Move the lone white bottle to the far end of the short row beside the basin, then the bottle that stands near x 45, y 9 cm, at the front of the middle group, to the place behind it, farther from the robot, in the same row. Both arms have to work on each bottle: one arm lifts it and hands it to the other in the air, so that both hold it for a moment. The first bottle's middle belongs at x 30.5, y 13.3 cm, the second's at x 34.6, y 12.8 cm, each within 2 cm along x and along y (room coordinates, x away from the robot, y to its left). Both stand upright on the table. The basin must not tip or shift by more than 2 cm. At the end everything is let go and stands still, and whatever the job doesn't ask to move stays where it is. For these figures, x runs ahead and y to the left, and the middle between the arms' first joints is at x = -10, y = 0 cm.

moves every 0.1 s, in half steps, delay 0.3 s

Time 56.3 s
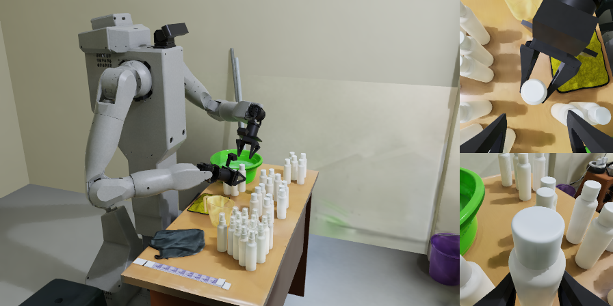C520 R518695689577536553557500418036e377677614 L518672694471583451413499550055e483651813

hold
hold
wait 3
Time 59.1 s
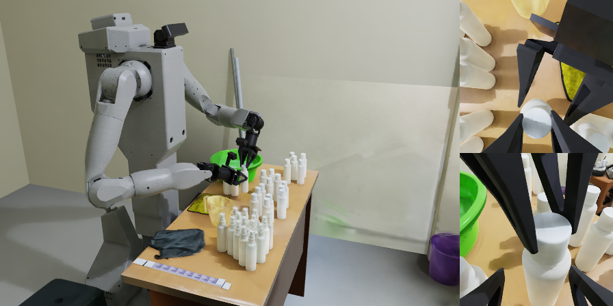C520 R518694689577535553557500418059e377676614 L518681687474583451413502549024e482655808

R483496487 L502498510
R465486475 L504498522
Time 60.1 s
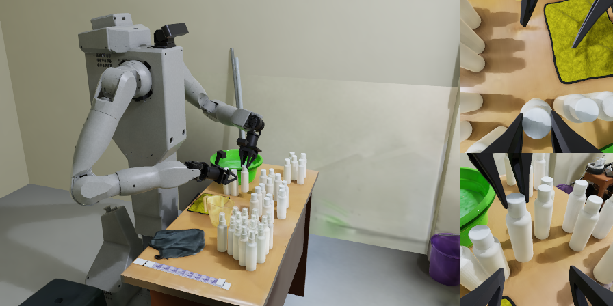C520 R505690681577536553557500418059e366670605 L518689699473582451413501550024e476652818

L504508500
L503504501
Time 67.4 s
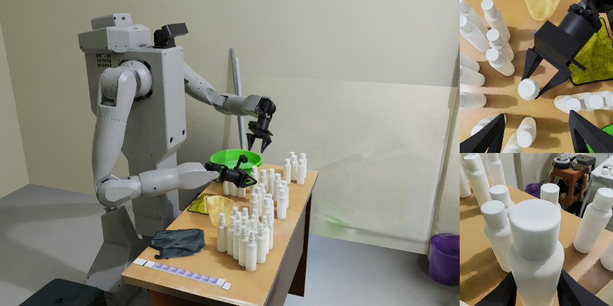C520 R529697685584537539542502409035e382681625 L530666691472582451413501550058e494643811

R495494498499486498490 L497512491
R500494500 L500502496
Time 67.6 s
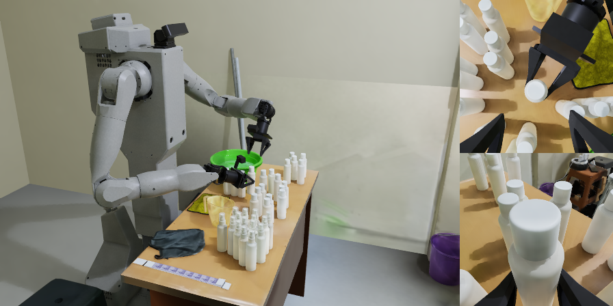C520 R527697683580537548551501414035e382679618 L529669689472582451413500550058e493645810

R503494501
R501494502
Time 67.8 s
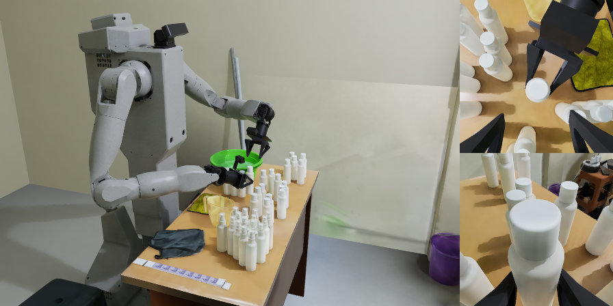C520 R526696683577537553557500418035e383677614 L529670689472582451413500550058e493646809

R501494502
R501494504
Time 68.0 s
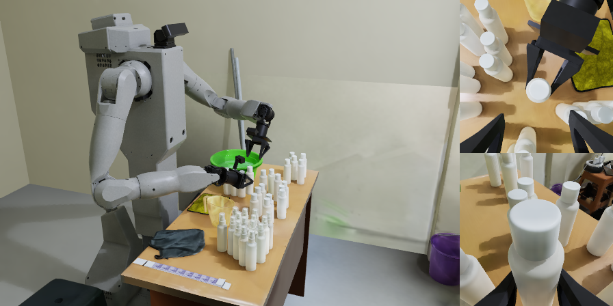C520 R526696683577537553557500418035e383677614 L529670689472582450413500550058e493646809

R501494502
R503496501
R503496501
hold
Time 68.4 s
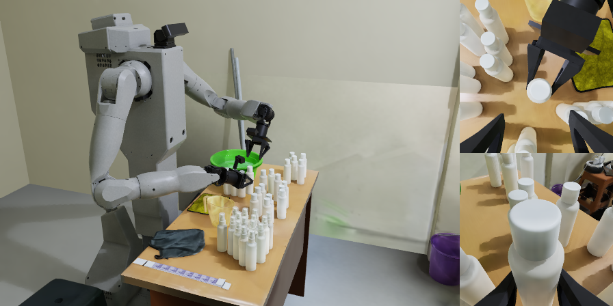C520 R526696683577537553557500418035e383677614 L529671688472582450413501550058e493646809

hold
hold
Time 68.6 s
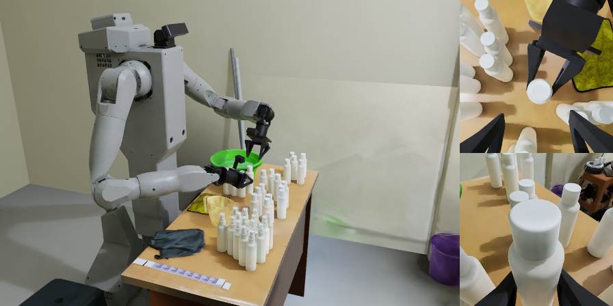C520 R526696683577536553557500418035e383677614 L529671688472582450413501550058e493646809

L493514492
L486528484
L478542474
L474550469
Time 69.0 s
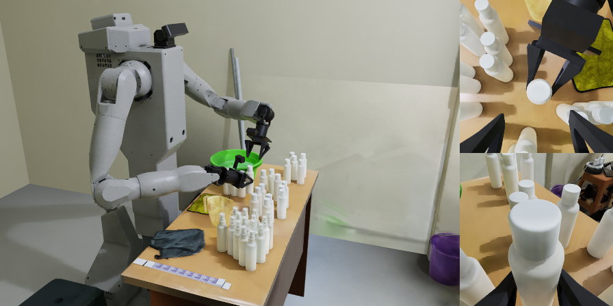C520 R526696683577536553557500418035e383677614 L529671688472582450413501550058e493646809

L481540477
L487524483
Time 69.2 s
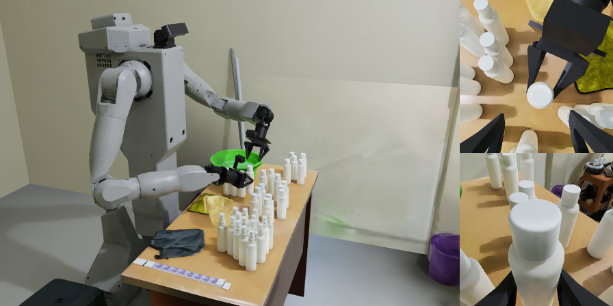C520 R526696684577536553557500418035e383677614 L527675686473582450413502550058e492648808

L495510493500500500460
L501502497500500500460
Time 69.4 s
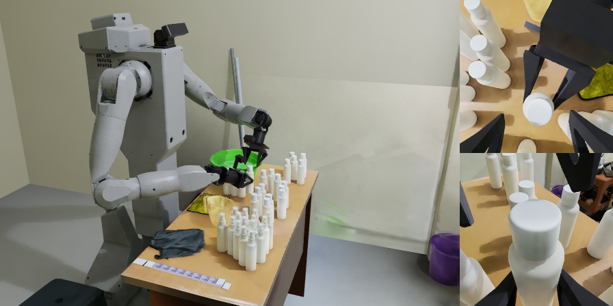C520 R526696684577536553557500418035e383677614 L524680683472582451413500550058e491650806

L502502499500500500468
L500500500500500500488
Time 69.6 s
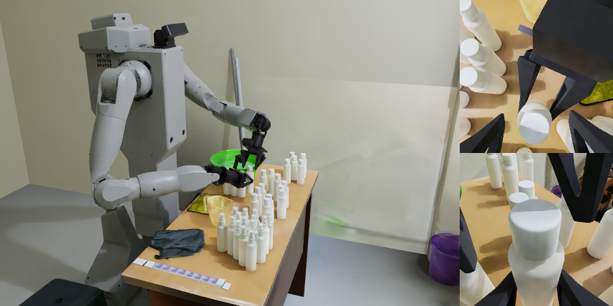C520 R526696684577536553557500418035e383677614 L524681682472582451413500550044e491651805

L500500500500498500489
L500500500500500500489
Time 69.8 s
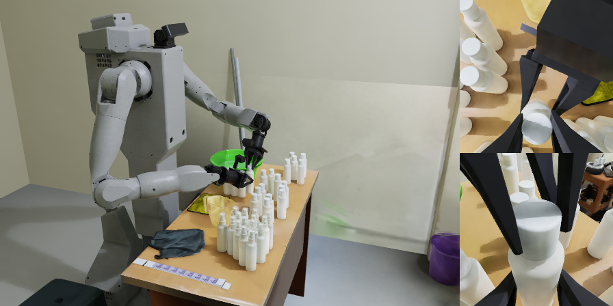C520 R526696684577536553557500418035e383677614 L524681682472582450413501550024e491651805

hold
hold
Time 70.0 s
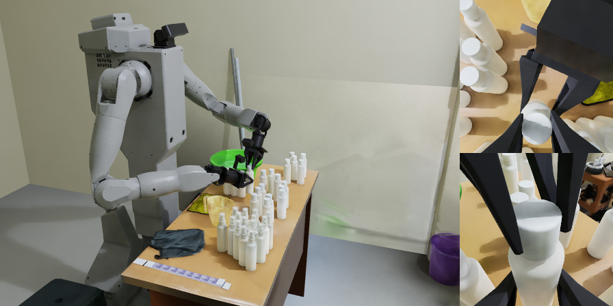C520 R526696684577536553557500418035e383677614 L524681682472582450413501550024e491651805

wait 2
R500500500500500500524
R500500500500500500525
R499500498500500500517
hold
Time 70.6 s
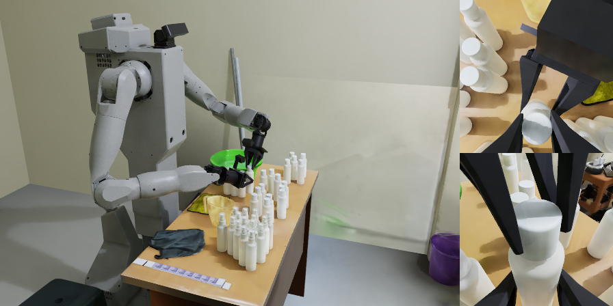C520 R526696684577536553557500418041e384677614 L524681682472582450413501550024e491651805

R497504499
R498504501
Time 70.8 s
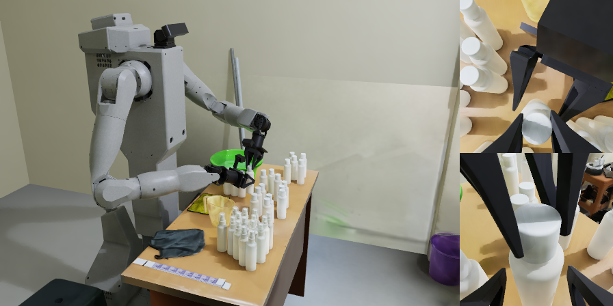C520 R526695684577536553557500418057e384677614 L524681682472582451413501550024e491651805

hold
R483494487 L504500511
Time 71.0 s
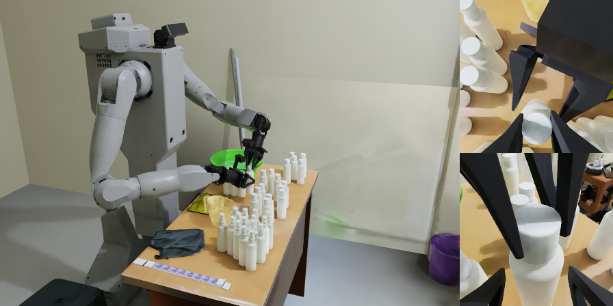C520 R526695684577536553557500418057e384677614 L524681682472582451413501550024e491651805

R465486475 L508500521
R448480468 L513510542
R442486458 L516518560
R450490467 L509540554
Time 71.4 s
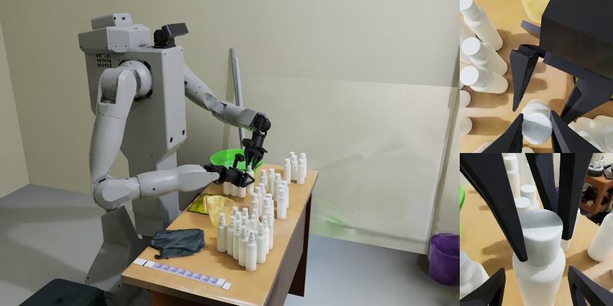C520 R524692684577534554557500418057e381676612 L525681683472582450414501550024e490651806

R459492477 L504560541
R479496489 L497556520
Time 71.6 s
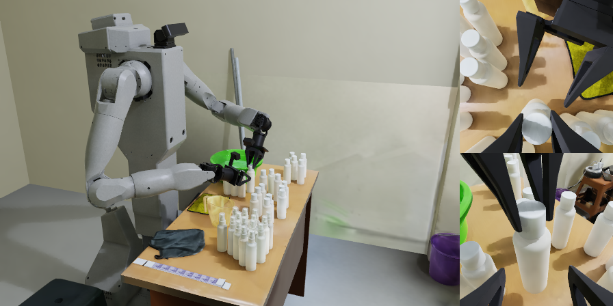C520 R519690679577535553557500418057e376674609 L526682688472582450414502551024e489649810

R492498496 L491546510
L492528503
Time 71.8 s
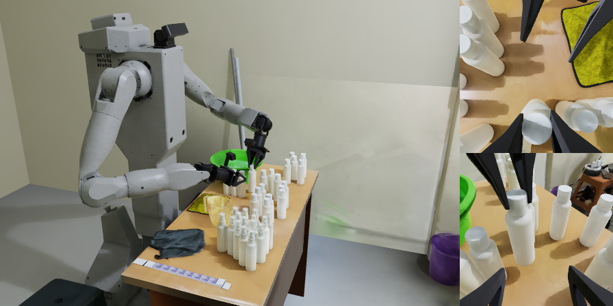C520 R515690676577536553557500418057e372672606 L528687693473582450413502550024e487649812

L498518501
L502506499
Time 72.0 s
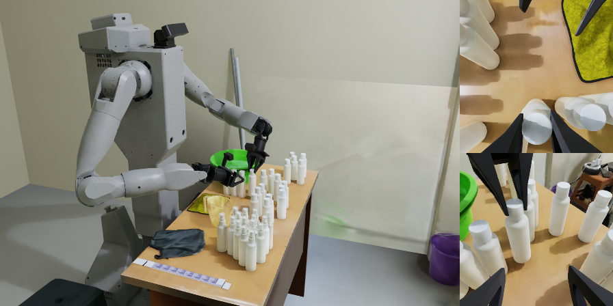C520 R514690675577536553557500418057e371671605 L527692694472583451413500550024e485649813

hold
hold
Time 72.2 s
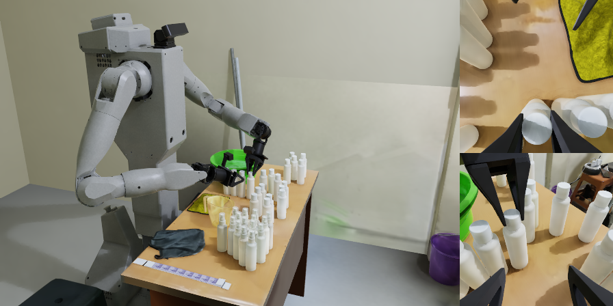C520 R514690675577536553557500418057e371671605 L526694694471582451414500550024e484650813

hold
L502504499
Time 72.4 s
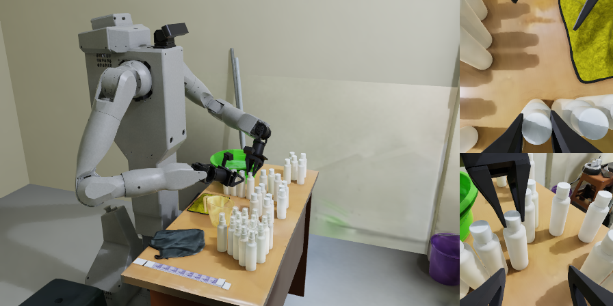C520 R514690675577536553557500418057e371671605 L526694694471582451414500550024e484650813

L502508499
L502506499500498500514
L503504501500498500512
L503504501502498499509
L499504503
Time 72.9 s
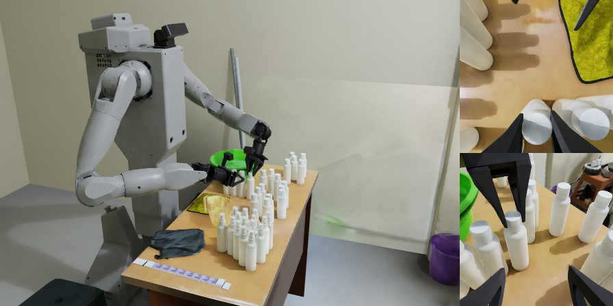C520 R514689675577536553557500418057e371671605 L526694694472582450414501550026e484650813

hold
hold
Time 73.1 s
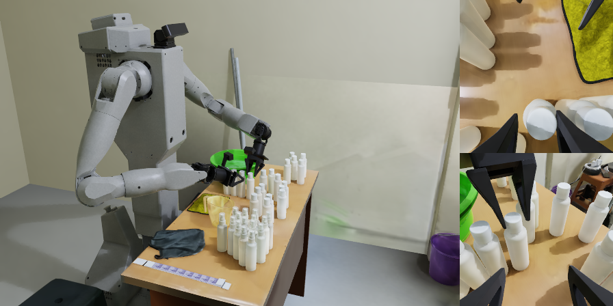C520 R514689675577536553557500418057e371671605 L527694694472582450413501550034e484650813

L503490508
L508476516
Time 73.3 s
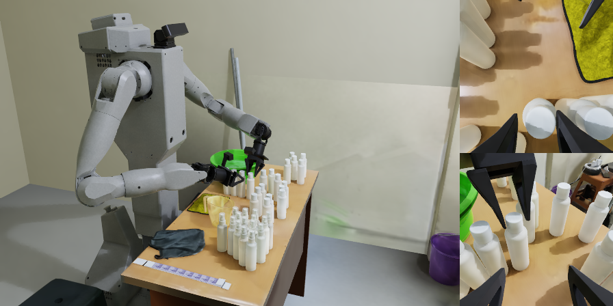C520 R514689675577536553557500418057e371671605 L527694694473582450413501550034e484650813

L517458528500500500521
L525442538500500500521
L526438542500500500511
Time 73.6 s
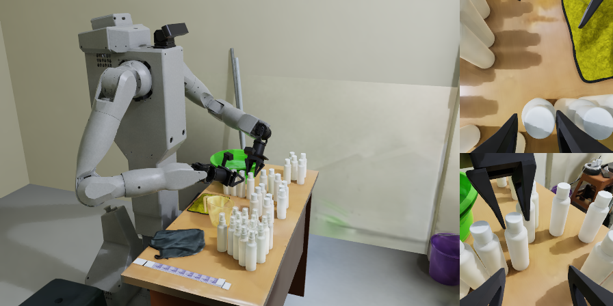C520 R514689675577536553557500418057e371671605 L526694695472582451413500550035e484649814

L525436540
L519448529
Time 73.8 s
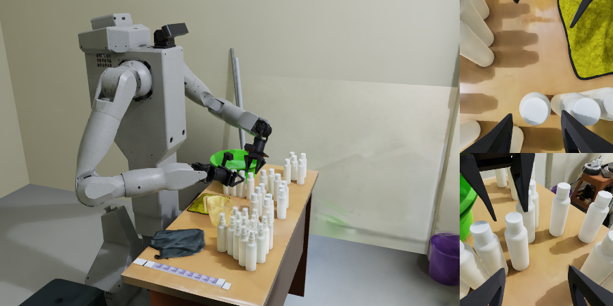C520 R514689675577536553557500418057e371671605 L528689698471582451413499550053e485647816

L517460522
L509480512
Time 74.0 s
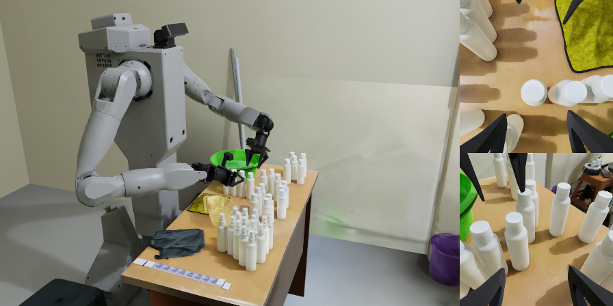C520 R514689675577536553557500418057e371671605 L530683702471582451413499550054e486644819

L502492506
hold
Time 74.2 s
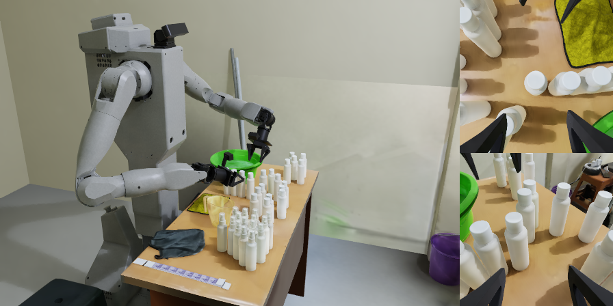C520 R514689675577536553557500418057e371671605 L532678704472582450413500550054e487641820

hold
hold
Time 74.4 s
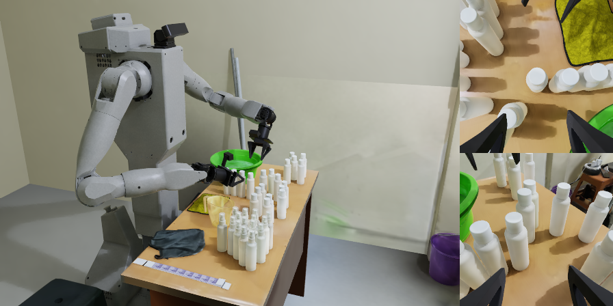C520 R514689675577536553557500418057e371671605 L532678704472582450413500550054e487641821

hold
hold
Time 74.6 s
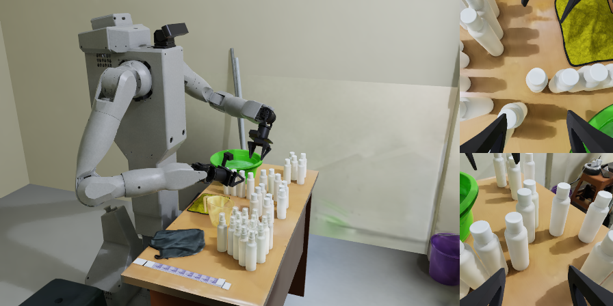C520 R514689675577536553557500418057e371671605 L532678704472582450413500550054e487641821

hold
hold
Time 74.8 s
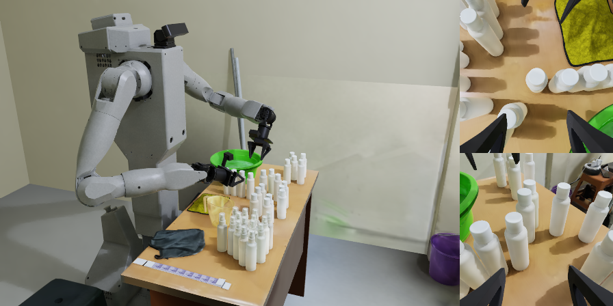C520 R514689675577536553557500418057e371671605 L532678704472582450413500550054e487641821

hold
hold
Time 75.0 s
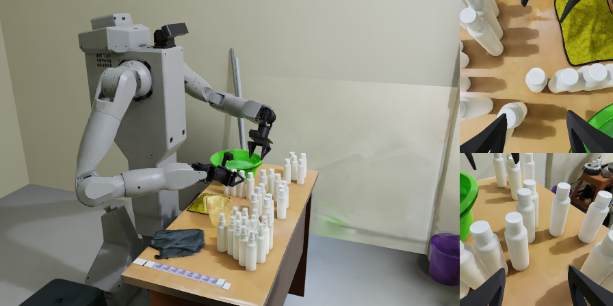C520 R514689675577536553557500418057e371671605 L532678705472582450413500550054e487641821

hold
hold
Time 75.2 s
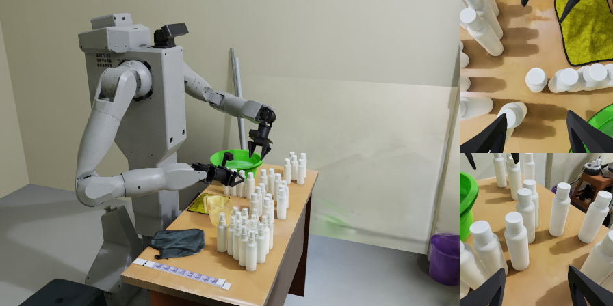C520 R514689675577536553557500418057e371671605 L532678705472582450413500550054e487641821

hold
hold
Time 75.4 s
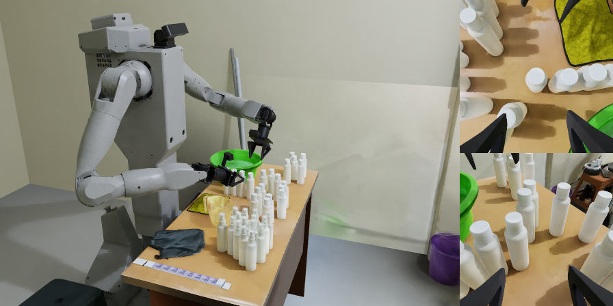C520 R514689675577536553557500418057e371671605 L532677705472582450413500550054e487641821

hold
hold
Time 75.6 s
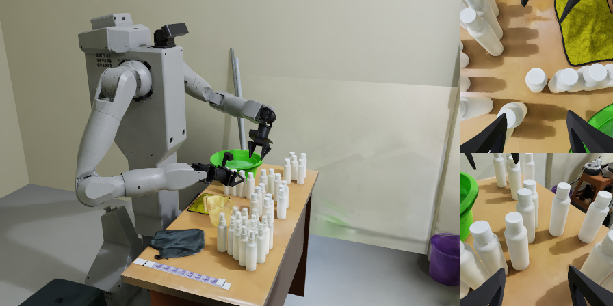C520 R514689675577536553557500418057e371671605 L532677705472582450413500550054e487641821

done
